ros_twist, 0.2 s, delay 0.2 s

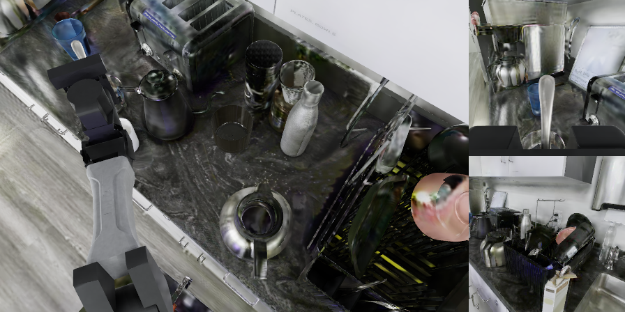R 311 537 208, 42 90 -10, 91 -42 0, 12. Camera 152 5 782, 34 27 -90, 63 -78 1

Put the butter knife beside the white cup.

twist: {linear: {x: -0.007, y: -0.022, z: -0.096}, angular: {x: -0.01, y: 0.01, z: 0.00}}
gripper: {position: 0.000}
